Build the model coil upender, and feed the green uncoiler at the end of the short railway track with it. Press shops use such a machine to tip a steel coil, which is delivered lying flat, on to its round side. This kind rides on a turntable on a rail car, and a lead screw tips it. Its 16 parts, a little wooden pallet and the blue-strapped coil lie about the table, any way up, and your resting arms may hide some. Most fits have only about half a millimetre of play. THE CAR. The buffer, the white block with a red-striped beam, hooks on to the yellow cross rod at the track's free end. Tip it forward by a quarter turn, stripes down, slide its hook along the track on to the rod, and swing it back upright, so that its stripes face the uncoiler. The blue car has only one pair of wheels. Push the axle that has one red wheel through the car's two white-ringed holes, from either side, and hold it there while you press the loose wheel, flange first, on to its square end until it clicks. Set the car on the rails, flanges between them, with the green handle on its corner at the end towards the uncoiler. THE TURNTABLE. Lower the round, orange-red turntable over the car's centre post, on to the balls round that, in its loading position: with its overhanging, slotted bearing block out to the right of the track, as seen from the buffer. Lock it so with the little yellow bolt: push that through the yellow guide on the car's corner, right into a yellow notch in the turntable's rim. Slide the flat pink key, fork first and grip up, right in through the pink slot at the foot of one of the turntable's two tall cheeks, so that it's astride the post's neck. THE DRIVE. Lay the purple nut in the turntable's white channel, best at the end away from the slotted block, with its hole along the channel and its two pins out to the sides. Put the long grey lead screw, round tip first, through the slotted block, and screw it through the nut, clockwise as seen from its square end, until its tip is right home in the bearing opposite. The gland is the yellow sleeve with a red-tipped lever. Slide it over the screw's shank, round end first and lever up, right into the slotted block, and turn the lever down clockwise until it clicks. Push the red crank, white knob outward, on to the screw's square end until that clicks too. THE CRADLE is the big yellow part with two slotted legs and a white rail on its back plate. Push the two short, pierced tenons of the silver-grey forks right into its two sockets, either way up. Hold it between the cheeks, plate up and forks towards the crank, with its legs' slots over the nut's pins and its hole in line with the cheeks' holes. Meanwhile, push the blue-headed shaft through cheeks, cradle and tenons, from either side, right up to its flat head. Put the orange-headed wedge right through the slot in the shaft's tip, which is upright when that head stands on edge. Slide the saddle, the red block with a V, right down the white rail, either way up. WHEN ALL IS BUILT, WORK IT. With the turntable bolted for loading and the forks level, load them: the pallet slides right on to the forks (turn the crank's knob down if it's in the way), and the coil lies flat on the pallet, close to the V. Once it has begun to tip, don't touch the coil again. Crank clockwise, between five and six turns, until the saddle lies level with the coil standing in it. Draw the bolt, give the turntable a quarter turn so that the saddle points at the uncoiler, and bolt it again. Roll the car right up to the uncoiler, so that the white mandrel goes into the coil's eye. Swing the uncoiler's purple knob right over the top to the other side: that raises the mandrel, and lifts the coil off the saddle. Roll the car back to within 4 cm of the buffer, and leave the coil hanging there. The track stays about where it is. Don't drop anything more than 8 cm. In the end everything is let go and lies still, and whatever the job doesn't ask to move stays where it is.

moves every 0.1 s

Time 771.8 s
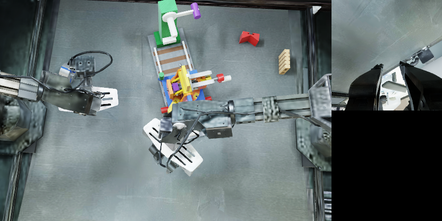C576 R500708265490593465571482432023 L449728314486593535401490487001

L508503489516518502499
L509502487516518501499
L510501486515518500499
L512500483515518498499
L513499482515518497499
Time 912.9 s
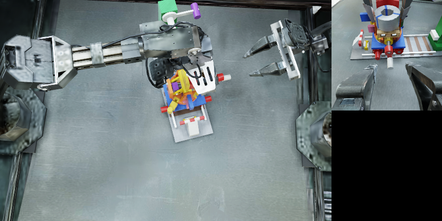C576 R554703331410538479477500597042 L527702325520598503527498404056

L504481501501501489490
L504480502501501489490
L504482503502501491490
L504481504502500492490
L504482503502500494490
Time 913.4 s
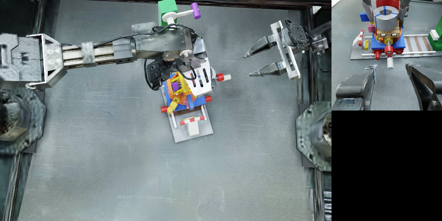C576 R554703331410538479477500597042 L526702324526597502526495404056

L504483504502500495490
L505483504502500494490
L505483503502501495490
L505483504502500495490
L504483503502500495490
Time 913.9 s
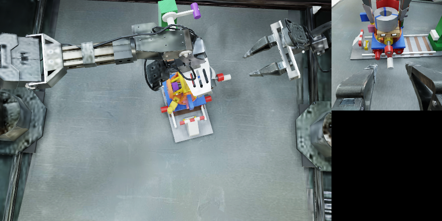C576 R554703331410538479477500597042 L526703324526597502526496404056

L505482503502500494490
L504483504501500495490
L505481504502500494490
L505482503502501495490
L505481504502500494490
L504482504501500495490
L505481503501500495490
L505482503501500495490
L505481504502500495490
L505482504502500495490
L505481504502500495490
L505481504501500495490
L505481504502500495490
L506482504502501495490
L505482504502500495490
L506482504502500494490
L506481504502500494490
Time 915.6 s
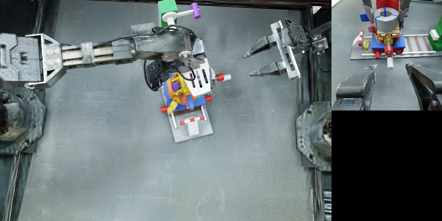C576 R554703331410538479477500597042 L526703324526597502526495404056

L505481504502500495490
L505482503502501495490
L505482504502500495490
L505481504502500495490
L505481503501501495490
L505482504501500495490
L506482504502500495490
L506482504502500495490
L506479504502500494490
L506478504502500494490
L506477505502500494490
L506477506502501495490
L505477507502500494490
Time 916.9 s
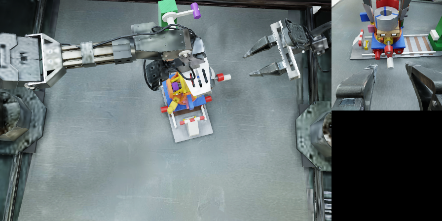C576 R554703331410538479477500597042 L526702324525597502526495404056

L505477508502500494490
L505480508502500494490
L505481507502500494490
L505481506502501494490
L505481505502501494490
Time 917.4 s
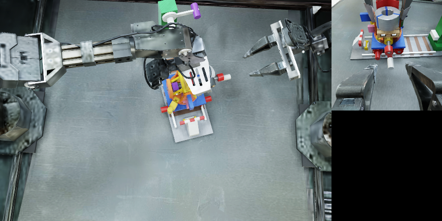C576 R554703331410538479477500597042 L526702325526597503526496404056

L504481505501500495490
L504481506502500495490
L504481506502500495490
L505480505502500494490
L505480506502500494490
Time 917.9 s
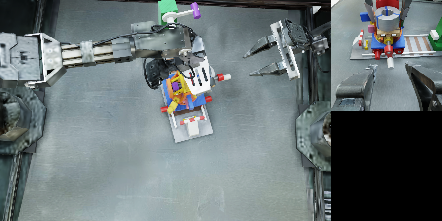C576 R554703331410538479477500597042 L526703325526597502526495404056

L505481505502500495490
L504481505501500495490
L504481505502500495490
L505480506502500494490
L505480505502500494490
L505480506502500494490
L504481505502500495490
L504481505502500495490
L504481505502500495490
L505480506502500494490
L505480505502500494490
L505481505502500495490
L505480505502500495490
L505480505502500494490
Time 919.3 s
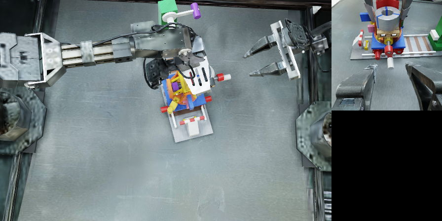C576 R554703331410538479477500597042 L526703325526597502526495404056

L505481506502500494490
L505480506502500494490
L504480504501500495490
L504481505502500495490
L504481505502500495490
L504482505502500494490
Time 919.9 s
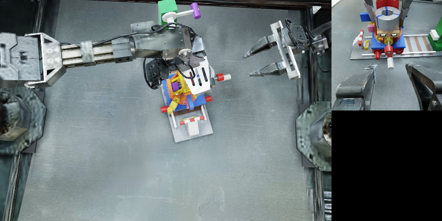C576 R554703331410538479477500597042 L526703325526597502526495404056

L504483505502500494490
L504483504502500495490
L504482504502500495490
L504483504502500495490
L505483504502500495490
L504483504502500495490
L504482504502500495490
L504483503501500495490
L504483504501500495490
L504483504502500495490
L505483504502500495490
L504483504502500495490
L504483504502500495490
L504483504502500495490
L504483504501500495490
L504483504502500495490
L504483504502500495490
L504483504502500495490
L505482504502500495490
L504484504502500496490
L505482503501500495490
L505483503502500495490
L505483504502500495490
L505482504502500495490
L505483503502500495490
L505483504501500495490
L505483504502500495490
L505483503502500495490
L505482504502500495490
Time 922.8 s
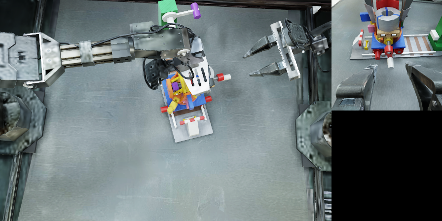C576 R554703331410538478477500597042 L526703325526596502526495404056

L504483504501500495514
L505483503502500495510
L505483504502500495509
L504483504502500495500
L505483503502500495500
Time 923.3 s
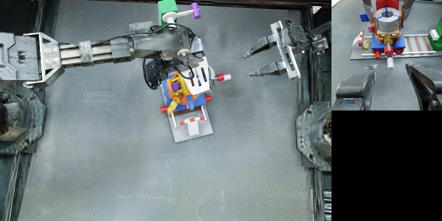C576 R554703331410538478477500597042 L526703325527596502526495404064

L504483504501500495500
L504483504501500496500
L504484504501500496500
L504484504502500495500
L506483505502500495500
L505483505502500495500
L505484504502500495500
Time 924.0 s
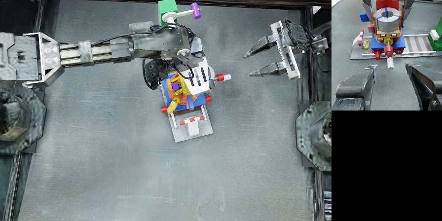C576 R554703331410538478477500597042 L525703325526596502526495404064

L506484504502500495500
L505484504502500495500
L505483503501500495500
L505484504501500496500
L505484505502500495500
L505484505502500495500
L506484504502500495500
L505484504501500495500
L505484504502500495500
L505485503501500496500
L505484503502500496500
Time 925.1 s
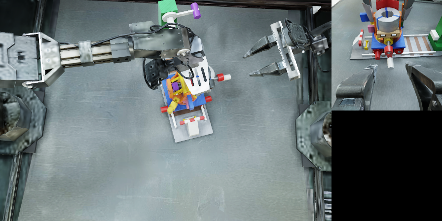C576 R554703331410538478477500597042 L526703325526596502526495404064

L505485504502500495500
L506484504501500495500
L506484504501500495500
L505484503502500495500
L505484505502500495500
L505484504502500495500
L504485504501500496500
L505484504502500496500
L505485504502500496500
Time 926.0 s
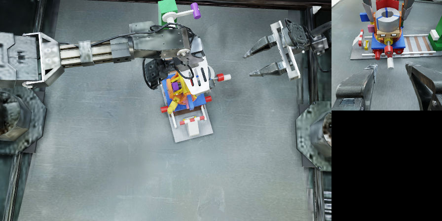C576 R554703331410538478477500597042 L525703325526596502526495404064

L505485504501500495500
L506483503502500495500
L506484504502500495500
L504478504502500495500
L502471503501500495500
L501465502501500495500
L501461503502500494500
L498452501502499494500
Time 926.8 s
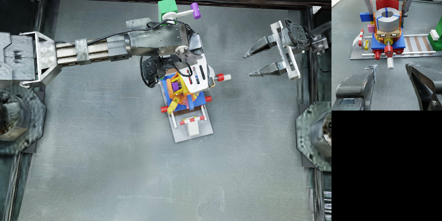C576 R554703331410538478477500597042 L524698324526597502526495404064

L494445499503498495500
L496453499502498495500
L495463496504494496500
L493471491505491498500
L491478486507487498500
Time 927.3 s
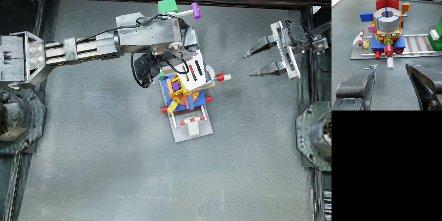C576 R554703331410538478477500597042 L519688323523597508536499407064

L490486483509485499500
R500504500 L488493483511483498500
R500508500 L488496484512483497500
R499511500 L488494485513484495500
R499512500 L488493485513484494500
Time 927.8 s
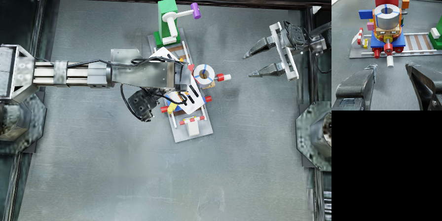C576 R554705332410538479477500597042 L512690316517594528561513422064

R499513500 L488492486513485492476
R499513500 L489490486514486490476
R499513500 L490491487514487487485
R499512499 L491492486514489486500
R499512499500501500500 L494499486513491484500
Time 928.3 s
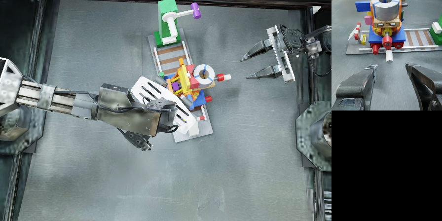C576 R554711332410538479477500597042 L505691310518585550580516443040

R499512498 L495507486513492484500
R498512498 L497517485510496484500
R499511498 L498523485508499484500
R499508498 L500518489506501487500
R497506497 L501516491504502490500
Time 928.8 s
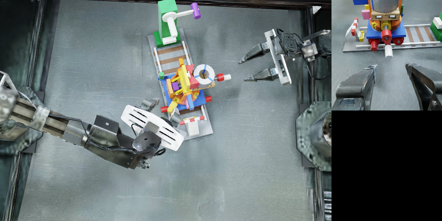C576 R553715332410538480478500598042 L502702304528573562588507452040

R496504497 L502515493503503491500
R495503497 L502516493502503492500
R496503497 L503515492501503494500
R498502497 L504508494501503496500
R498501498 L505507496501503497500
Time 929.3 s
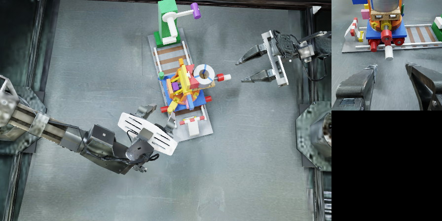C576 R552716332410538480478500598042 L500709303534569564588501452040

R497501497 L506506499500503497500
R497502497 L506507499500503497500
R497502497 L507506500500503497500
R497502497 L506507500500502498500
R497502497 L506507500
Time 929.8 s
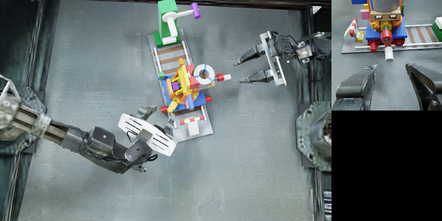C576 R550717332410538480478500598042 L501713303536569563587499451040

R498501498 L506506501501502498500
R498501498 L506503501
L506501501
L506498500
R500501498 L505498500
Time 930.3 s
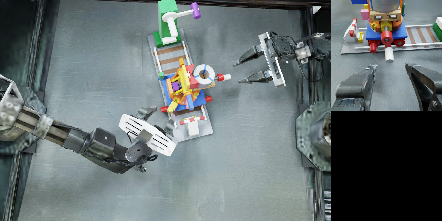C576 R550717331410538480478500598042 L501714303537568563587499450040

L505498500
L505498500
L506497499
L506497500
L505498500
L505498499
L504498500
L504498500
L504498500
L504498499
L504498500
L505498500
L504498499
L504498500
L504498500
L504498500
L504498500
L503498500
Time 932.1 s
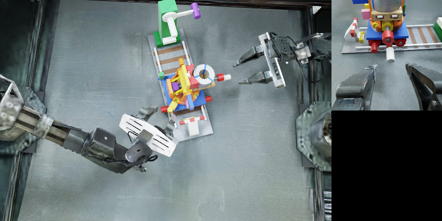C576 R550717331410538480478500597042 L501714303538568563586499449040

L503498500
L503499500
L503498501
R495502499500500501484 L506502502500500499488
R491504498500500501484 L509504504499500499488
R492503498499501500491 L509503503499500499493
R493503498 L508502504
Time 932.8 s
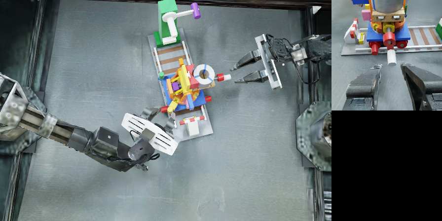C576 R548718330410538479477500597027 L502716304537568563586499450029

R493502500 L507502504
R492503499 L508502505
R492503499 L507502506
R492502500 L507502505
R492502501 L507502505
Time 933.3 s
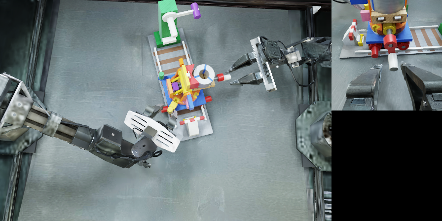C576 R545720329410538479478501598027 L504719306537568563586499450029

R494501501 L506501503
R496500501 L505498502
R498499503 L505497500
R498499503 L505497500
R498499503 L504498500
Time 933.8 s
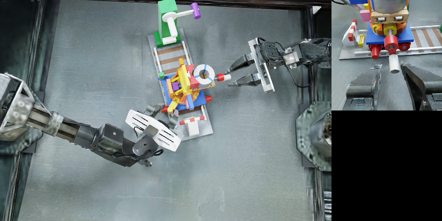C576 R544720328410538479478502598027 L505719307538568563586499449029

R499499503 L503498500
R499499503 L503498500
R499499504 L503498500
R499499504 L503497500
R499498503 L503497499
R499498503 L503498500
R499498503 L503498501
R499498503 L502498500
R499498503 L503497500
R499498503 L503497500
R499498503 L503497500
R499498503 L503497500
R499498503 L503497500
R499499502 L502498500
R499498503
R499498502
R500499502
R500499502
R499499502
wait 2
R500499502501500501483 L500500500500500500485
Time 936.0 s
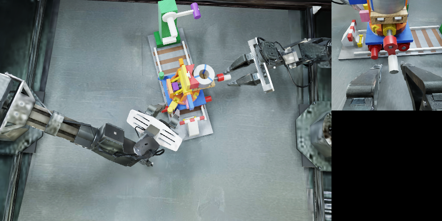C576 R543720329410538479478501598023 L505719307538568563586498450026

R500499502501500501483 L500500500500500500485
R500499501501500500490 L499501500500500500492
hold
hold
hold
R500499500500500500506
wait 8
R503500497
R504499493
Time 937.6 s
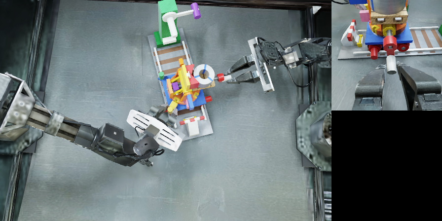C576 R543720329410538480478500598014 L505719307539568562586498449015

R506498488
R506496485
R505492485
R504489486
R503486490
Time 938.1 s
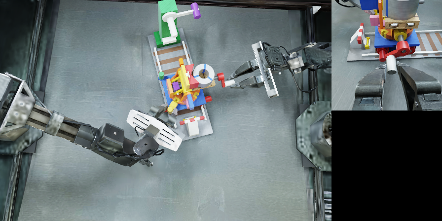C576 R545716324410537479477499597014 L505719307539568562586498449015

R502486493
R502486498
R501487501
R500489506
R498489510
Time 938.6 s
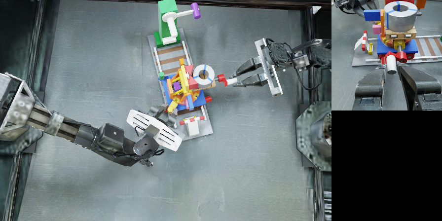C576 R545710323410538479477500597014 L505719307539568562586498449015

R497492514
R496493517
R496497519
R496501519
R496506519
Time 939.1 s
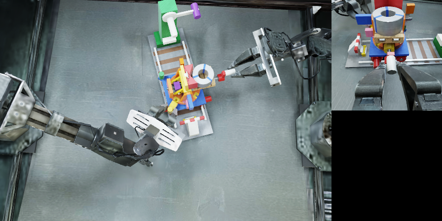C576 R543708329410538479477500597014 L505719307538568562586498449015

R496509518
R497513515
R498517513
R499519508
R500520504
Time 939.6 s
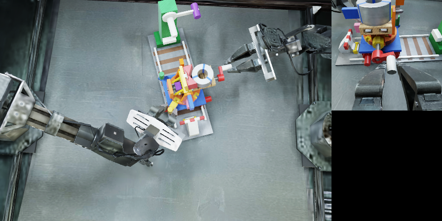C576 R542713334410537479477500597014 L505719307538568562586498449015

R501519499
R503519495
R504517490
R505516486
R506513482
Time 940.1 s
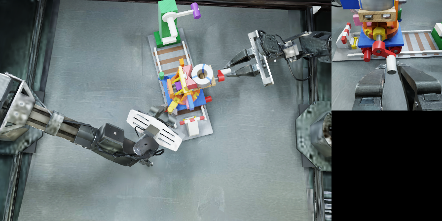C576 R543718332409537480478498598014 L505719307538568562586498449015

R506510480
R506505479
R506501479
R505494481
R505490485
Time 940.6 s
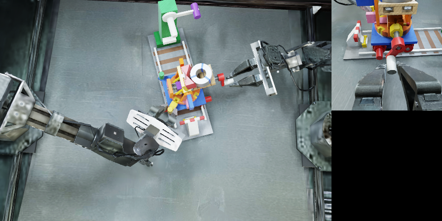C576 R545718325410538480478499597014 L505719307538568562586498449015

R504487488
R503486492
R502486496
R501487499
R500488504
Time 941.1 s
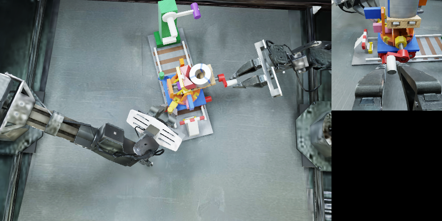C576 R545711323410537479478500597014 L505719307538568562586498449015

R498488508
R497490512
R497492515
R496495518
R496499519
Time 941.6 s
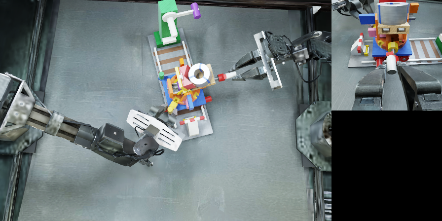C576 R544708327410538479477499597014 L505719307538568562586498449015

R496504519
R496507519
R497512516
R497516514
R499518509
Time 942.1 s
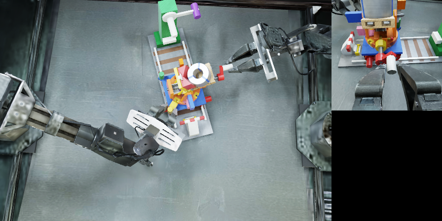C576 R542711333410537479477500597014 L505719307538568562586498449015

R499520506
R500520501
R502520497
R504519491
R505518488
